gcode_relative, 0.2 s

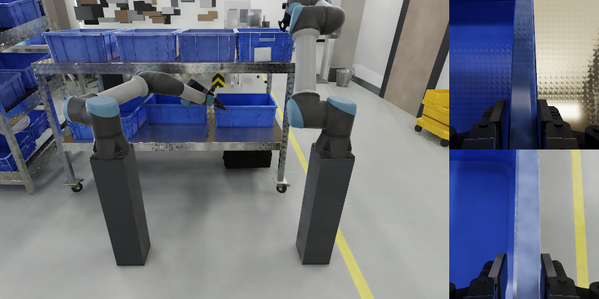R 867 -418 647, 57 0 -82, 0 -100 0, 22. L 818 -7 155, -1 -80 -60, -100 1 0, 20. Camera -1045 -3 758, 89 -1 -45, -1 -100 0

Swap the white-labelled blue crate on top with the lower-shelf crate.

T1 G91 G1 X-0.4 Y-0.3 Z-0.1 A0.0 B0.0 C0.0 S0.0
T2 G91 G1 X-0.1 Y0.1 Z-0.4 A0.0 B0.0 C0.0 S0.1
